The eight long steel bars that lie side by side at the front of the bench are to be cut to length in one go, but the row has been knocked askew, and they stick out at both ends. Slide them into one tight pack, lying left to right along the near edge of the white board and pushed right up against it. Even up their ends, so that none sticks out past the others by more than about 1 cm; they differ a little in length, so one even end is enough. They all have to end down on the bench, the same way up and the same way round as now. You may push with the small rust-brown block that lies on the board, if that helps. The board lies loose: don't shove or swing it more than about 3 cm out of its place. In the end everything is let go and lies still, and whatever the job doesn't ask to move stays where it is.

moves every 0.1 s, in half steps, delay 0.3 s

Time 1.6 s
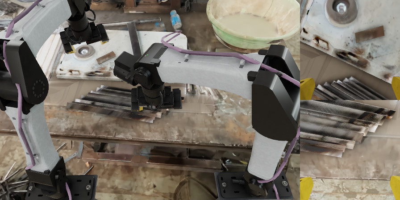C556 R498648341505597522600495499094 L440633400486593535592499539095

R429578484496508500500 L508580557498476505500
R465558488497506499500 L499584546498484505500
R481542495 L495582547500488504500
R492530497 L491568536500492506500
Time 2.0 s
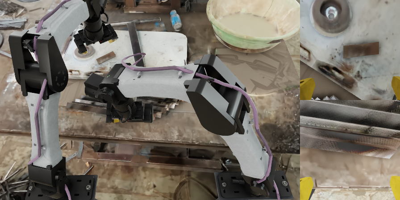C556 R479664338506598517600495496094 L444645411483593533586498551095

R499530496 L488554533502494506500
R505538491 L487530520502496506500
R511546489497502493500 L488512513504496505500
R513540488496502491500 L486502508502496506500
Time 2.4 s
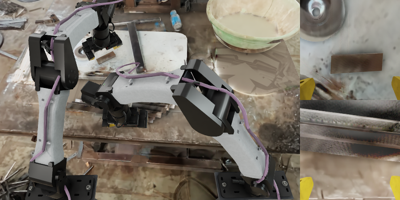C556 R474670338503598517600498494094 L445659417481593530584499554095

R511528489496500491500 L486504503500496506500
R511522489497500493500 L485504500499496507500
R511522489497500493500 L485504500499496507500
R511522489496500491500 L487504499498496505500
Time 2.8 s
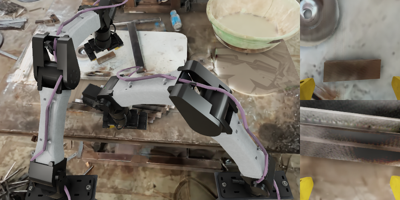C556 R474673339503598518600498493094 L445661419482593532584498554095

R514522488496500491500 L489506500
R514522488496500491500 L492506497
R513522488496500491500 L493506494
R513522488496500491500 L496502495
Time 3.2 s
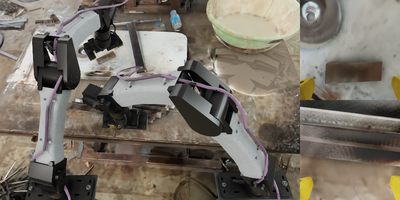C556 R474673339503598518600498493094 L444661420479592533583499555095

R513522488496500491500
R513522488496500491500
R513522488496500491500
R513522488496500491500
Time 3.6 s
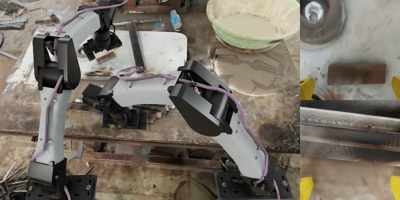C556 R474673339503598518600498493094 L443661419478592531583501556095

R513522488496500491500
R514520503496500491500 L502506506
R514516518496500491500 L502512510
R513516527499500492500 L503518514
R513516533499500492500 L502520514
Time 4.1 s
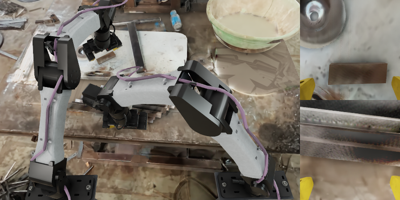C556 R474673339503598518600498493094 L443661419478593531583501556095

R518516534501502491500 L501520508
R519516536501502491500 L501518504
R518514540503502490500 L501522502
R519512548507504491500 L501530502
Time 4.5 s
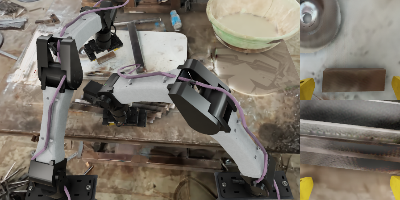C556 R473673342502598517600499493094 L444664421478593531583501556095

R524512564508504493500 L502530499
R526512576510504492500 L502524499
R526514585510502492500 L503514501
R525514589511500489500 L503510501
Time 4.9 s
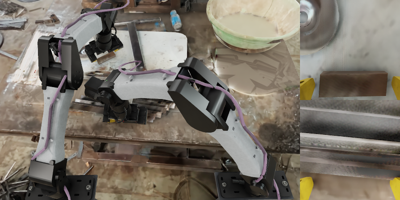C556 R474673344502599516600500492094 L443666422478593531583501556095

R523512590511498489500 L503512501
R524512592513498490500 L502512499
R523512579515498490500 L502510499
R523512566516500491500 L502508499
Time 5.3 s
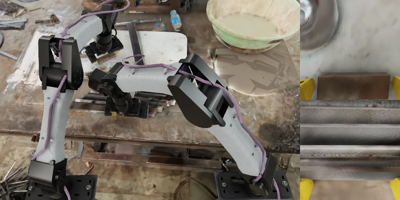C556 R474673350502599514599500490094 L444667422478592531583501556095

R522512560518504491500 L502504499
R521512558516504491500
R521512558516504491500
R521512558518504491500
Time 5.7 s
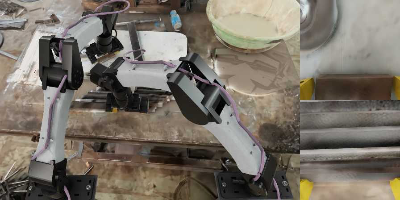C556 R475673354501599513600500492094 L444668422478592531583501556095

R521512558518504491500
R521512558518504491500
R521512558518504491500 L502498499500500500478
R521512558518504491500 L502498499500500500478
R521512558518504491500 L502498499500500500485
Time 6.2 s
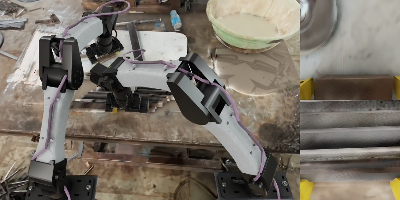C556 R475673354502599513600499492094 L443669422478593531583501556095

R521512558518504491500 L502498499500500500485
R521512558518504491500 L502498499500500500485
R518510534513504488500 L502482499
R515508511507506486500 L503466501
R516502487507504486500 L497454493500516500490
R517494463507504486500 L493442488502532499490
R531494466506504489500 L479430470504562499490
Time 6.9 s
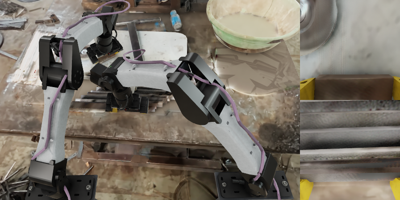C556 R475673354502599513600499492094 L443669422478593531583501556087

R542494466503502490500 L466416453506586498490
R552500473500502489500 L450410445509602496490
R557506481498500490500 L444406452517610495490
R549512487498500490500 L446408462527616491490
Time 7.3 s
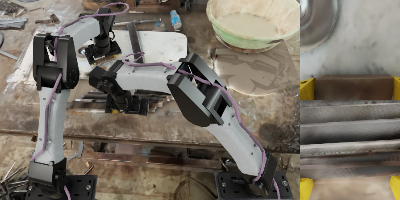C556 R475673352503599517600499490094 L442668416483594528591504542087

R545516488497500488500 L453412463529622491490
R537516489497500488500 L456420460530624490490
R535516490497500486500 L458432454529626491490
R535516490496500484500 L457446446526628490490
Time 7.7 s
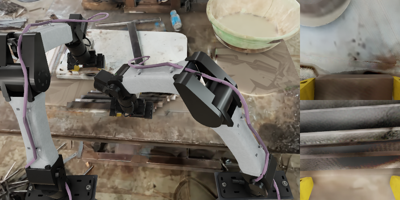C556 R479673349501598518600500490094 L429665400500597525600500497087

R535516490496500484500 L457454437524628490490
R535516490496500484500 L460466428521628489490
R535516490496500484500 L463476418519630488490
R535516490496500484500 L472490425516630487490
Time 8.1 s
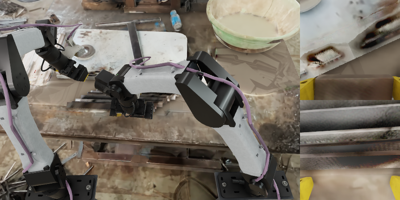C556 R479673349500598518600502490094 L418662391519595523584496446087

R535516490496500484500 L479506433514628486490
R535516490496500484500 L495518457511610485490
R535516490496500484500 L508518471511592485490
R535516490496500484500 L516508485510562487490
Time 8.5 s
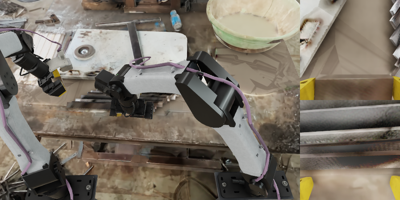C556 R479673349500598518600502490094 L407664379531594511542497409087

R535516490496500484500 L515502494510538487490
R535516490496500484500 L513500499507520491490
R535516490496500484500 L513504501505510491490
R535516490496500484500 L513500501505506491490
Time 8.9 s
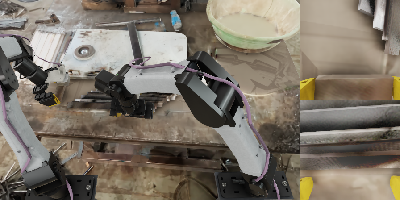C556 R479673349500598518600502490094 L406671374536593498502497400087

R537516489496500484500 L513496499503504490490
R535516490496500484500 L514490498503504490490
R535516490496500484500 L514488497501502491490
R535516490496500484500 L514488497501502491490
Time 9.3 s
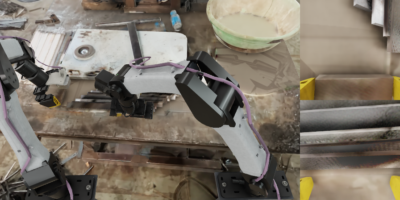C556 R479673349500598518600502490094 L406673374536593498497499400087

R535516490496500484500 L514488497501502491490
R535516490496500484500 L514488497501502491490
R535516490496500484500 L514488497501500491490
R535516490496500484500 L512490497499500492490
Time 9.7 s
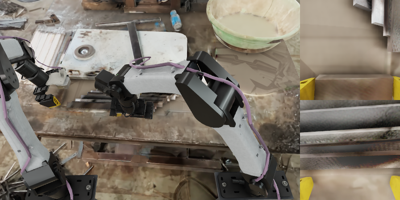C556 R479673349500598518600502490094 L406673374536593498496500400087

R535516490496500484500 L507492497
R535516490496500484500 L504492499
R535516490496500484500 L501494502
R535516490496500484500 L497496503
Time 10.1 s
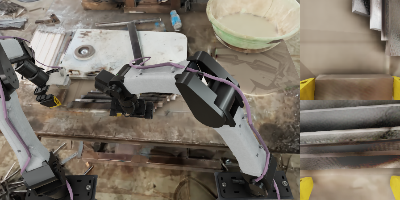C556 R479673349500598518600502490094 L407672374539592498495500400087

R535516490496500484500 L498496505
R535516490496500484500 L496496506
R535516490496500484500 L497498503
R535516490496500484500
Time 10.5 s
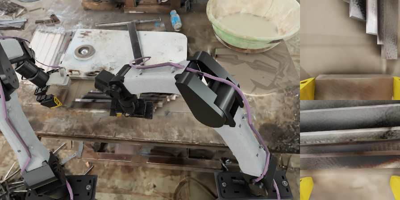C556 R479673349500598518600502490094 L408672373541591497495499400087

R535516490496500484500
R535516490496500484500
R535516490496500484500 L508500499501502502490
R535516490496500484500 L519500499501504502490
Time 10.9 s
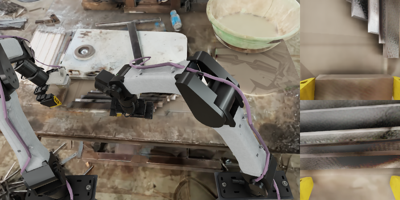C556 R479673349500598518600502490094 L408672374541591498495500400087

R535516490496500484500 L531498496501508502490
R535516490496500484500 L541500494501512502490
R535516490496500484500 L550498495501510502490
R535516490496500484500 L552494496503508503490
R535516490496500484500 L550490497505504502490
R535516490496500484500 L559490496
R535516490496500484500 L572492492
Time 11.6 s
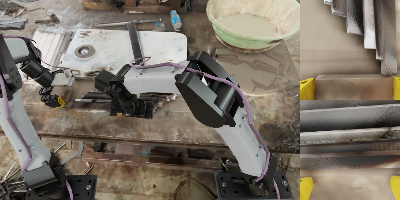C556 R479673349500598518600502490094 L413673373541591494490498401087

R535516490496500484500 L582492490
R535516490496500484500 L584490490500496494490
R535516490496500484500 L582488490499496492490
R535516490496500484500 L582488490499494492490
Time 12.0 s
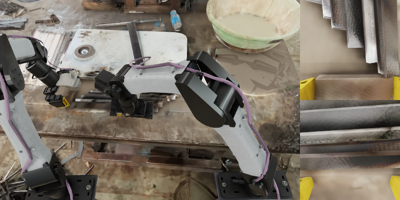C556 R479673349500598518600502490094 L418673373537593495487500401087

R535516490496500484500 L584488490498494490490
R535516490496500484500 L586486489500494489490
R535516490496500484500 L589486490500494489490
R535516490496500484500 L589484490501494487490
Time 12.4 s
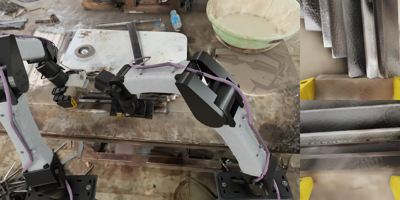C556 R479673349500598518600502490094 L425673372535594495486499401087

R535516490496500484500 L589484490501496487490
R535516490496500484500 L585484492500496485490
R535516490496500484500 L583484492500496485490
R535516490496500484500 L581484491502496484490
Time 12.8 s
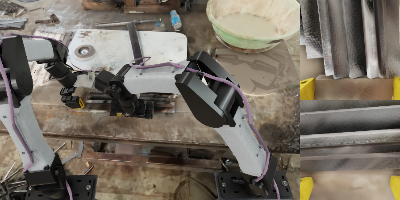C556 R479673349500598518600502490094 L433673371533594495487499401087

R535516490496500484500 L581484491502496484490
R535516490496500484500 L571484493501496482490
R535516490496500484500 L561486495501498482490
R535516490496500484500 L522486502501498482490
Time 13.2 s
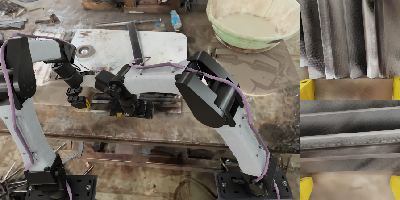C556 R479673349500598518600502490094 L437673370532594494488498401087

R535516490496500484500 L486488508503498481490
R535516490496500484500 L489486509503500481490
R535516490496500484500 L495490509503500486490
R535516490496500484500 L503496507504502494490
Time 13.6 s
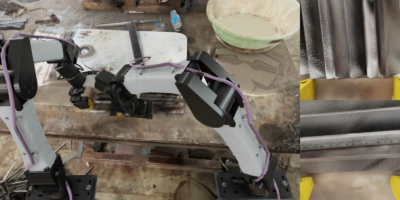C556 R479673349500598518600502490094 L440672370533594494489498401087

R535516490496500484500 L508500503
R535516490496500484500 L508502503
R535516490496500484500 L506502504
R535516490496500484500 L506502504
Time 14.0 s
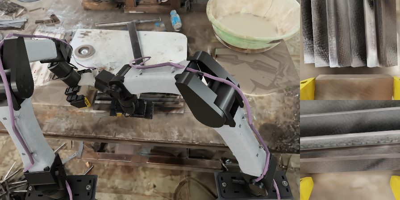C556 R479673349500598518600502490094 L438670371539592496490499400087

R535516490496500484500 L503502503
R535516490496500484500 L503504503
R535516490496500484500 L503504503
R535516490496500484500 L501504504
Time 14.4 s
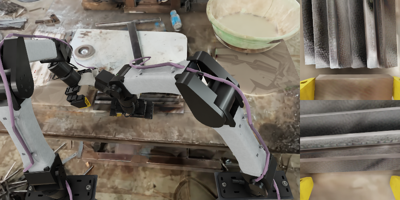C556 R479673349500598518600502490094 L438670371540592496490500401087

R535516490496500484500 L501504502
R535516490496500484500
R535516490496500484500
R535516490496500484500
R535516490496500484500
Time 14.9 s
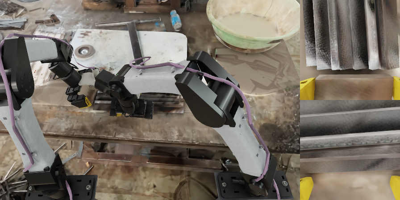C556 R479673349500598518600502490094 L439670371540592496489501401087

R535516490496500484500
R529516503496500484500 L499486498
R523516514496500484500 L501470497
R522516523496500484500 L498458501497486499490
R523516530497500486500 L496446506498472501490
R525516529498500486500 L497436525500444500490
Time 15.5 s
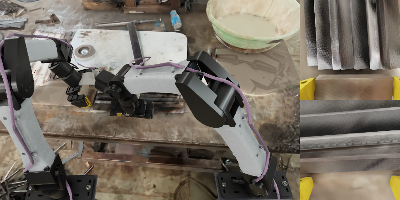C556 R479673350500598518600501490094 L439670371540592496489501401087

R526516528499502487500 L497424540504422500490
R527514541504506488500 L500422565507406501490
R530512553507508491500 L503428581507398501490
R532512569511512489500 L504442595505394502490
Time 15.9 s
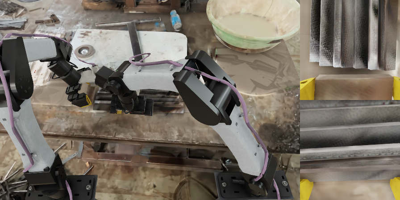C556 R479673352501599517600500491094 L439668371540592498503497400087

R533508582513514490500 L501448610506390504490
R533508592517514489500 L497450622509388505490
R534508605520514490500 L495458627511386506490
R535508609522512491500 L493474626509384507490
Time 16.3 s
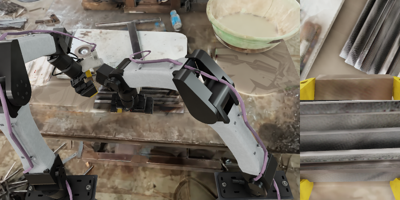C556 R479673353501599514600500492094 L441661379537592512545494411087

R535508613524510490500 L489482623509384507490
R535510609524508490500 L488484626509382507490
R535510607526508490500 L486482626514382507490
R533510603526508490500 L484484621515382509490
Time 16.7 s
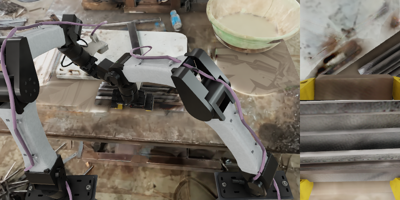C556 R479673357502599511599499489094 L443658392526593525578494438087

R533510603526506490500 L483488608513382510490
R534508605526508490500 L480496590511382511490
R534508611526508490500 L475502573509382511490
R533510609527510491500 L468504548509396511490
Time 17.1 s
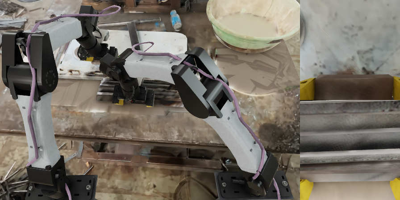C556 R480673361502599511599499489094 L446660410508594532599495490087

R532510606529512492500 L464504528508410514490
R532510601530512494500 L460504512509438516490
R531510598532514494500 L463502511510458515490
R531510598532514494500 L467500513512474514490
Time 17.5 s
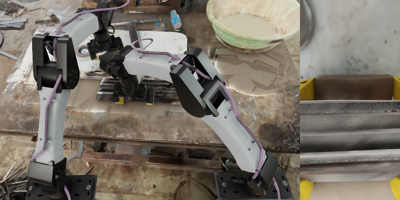C556 R480673363503600509600498492094 L448665421492595530593497537087

R532510599532514494500 L470504516512482514490
R532510599532514494500 L473500519513486516490
R532510599532514494500 L474500517512488514490
R531510598532514494500 L476500514512490513490
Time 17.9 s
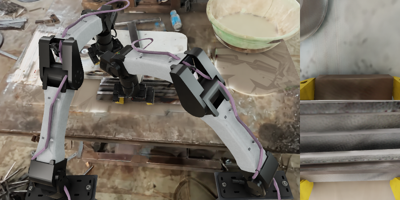C556 R480673363503600509600498492094 L446669420485595526585499552087

R532510599532514494500 L476500514509490511490
R532510599532514494500 L477498513508492510490
R531510598532514494500 L479498513507492508490
R532510599532514494500 L481498512507492508490
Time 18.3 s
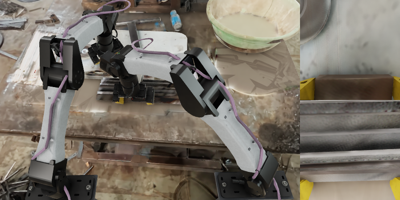C556 R480673363503600509600498492094 L446669420483594528585500553087

R532510599532514494500 L484498509507494508490
R532510599532514494500 L487498505504496505490
R531510598532514494500 L492498501
R531510598532514494500 L497498499
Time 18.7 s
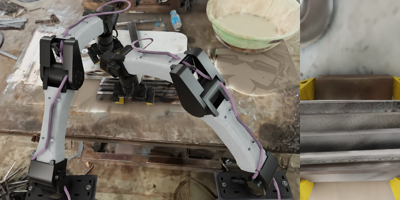C556 R480673363503600509600498492094 L445669421480593530584500555087

R532510599532514494500 L497498497
R532510599532514494500 L497498499
R532510599532514494500 L497498497
R531510598532514494500 L497498497
R532510599532514494500
R532510599532514494500
R532510599532514494500
R532510599532514494500
R532510599532514494500
R532510599532514494500
R532510599532514494500
R531510598532514494500
R531510598532514494500
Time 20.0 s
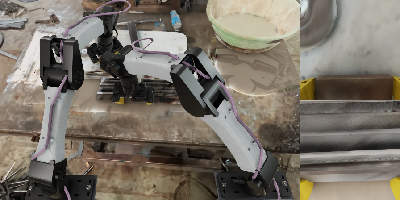C556 R480673363503600509600498492094 L444669422478592531583501556087

R532510599532514494500
R520504559532514494500 L502498499500500500514
R506498519532514494500 L502498499500500500507
R505492496532514494500 L502482499500500500506
R504484473527512491500 L504466500
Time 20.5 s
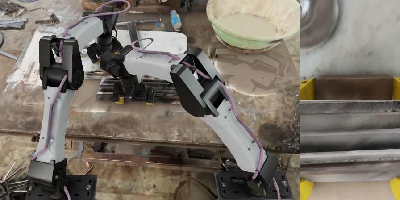C556 R480673363503600509600498492094 L444669422478592531583501556087

R512454467523508493500 L510428494
R514426460517504495500 L517392489
R538388467522498495500 L513370458
R560358478527496498500 L509358425
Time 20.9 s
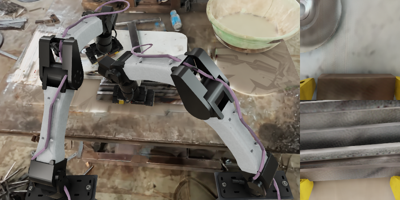C556 R480673362504598520599498487094 L443668421478593530582502557093

R589360486529496497500 L501368396
R599376490528496495500 L504386386507504501500
R588416494520494492500 L509426410505504502500
R569448500515496490500 L513456441505504502500
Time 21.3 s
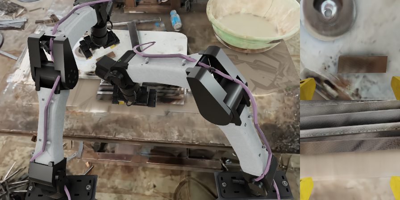C556 R484659356503596528599501488094 L442653414478593528582502558093

R547474505509498490500 L515480479505502502500
R534488504506498489500 L513494495
R522488502505498491500 L514492507507502501500
R519484503506500493500 L515488509507504501500
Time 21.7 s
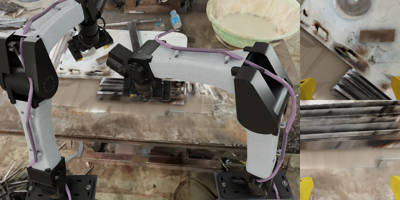C556 R494646354501593537600502491094 L441640398478593528582502558093

R517484504504500494500 L515488509507504501500
R517484504505500496500 L512486508507504501500
R516484502 L506486509507502501500
R513486501 L501488508
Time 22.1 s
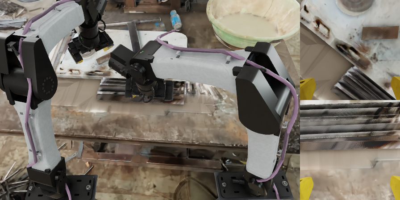C556 R496647354503593538600500491094 L441641397478594528582502558093

R509494501 L498490505
R506502498 L499492503
R503506497 L501494502
R501506497
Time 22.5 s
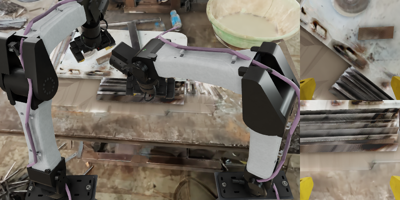C556 R497644355503592540600501492094 L442640397478593530582501557093

R499506498
R499504498
R499504498
R500504500
